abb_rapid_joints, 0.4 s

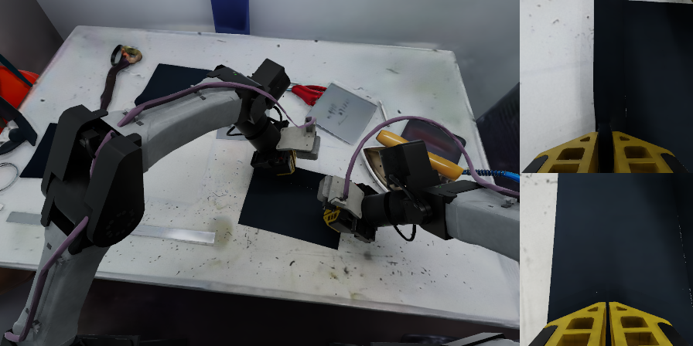R joints 15 89 37 -16 -34 -55, 260 -146 39, 16 62 -76, 97 -24 1, 2. L joints -36 139 117 -53 32 62, 371 -67 49, -14 -55 -83, -98 21 3, 9. Camera 51 -10 600, 48 1 -88, 2 -100 0
T_ROB_R: MoveAbsJ [14.7,88.7,37.2,-16.3,-34.2,-54.6], vmax, fine, tool0;
T_ROB_R: g_MoveTo 2.1;
T_ROB_L: MoveAbsJ [-36.3,139.3,116.9,-53.5,31.6,61.8], vmax, fine, tool0;
T_ROB_L: g_MoveTo 8.5;

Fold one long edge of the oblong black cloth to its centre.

T_ROB_R: MoveAbsJ [14.8,89.7,36.4,-14.8,-36.0,-55.0], vmax, fine, tool0;
T_ROB_R: g_MoveTo 1.2;
T_ROB_L: g_MoveTo 0.0;
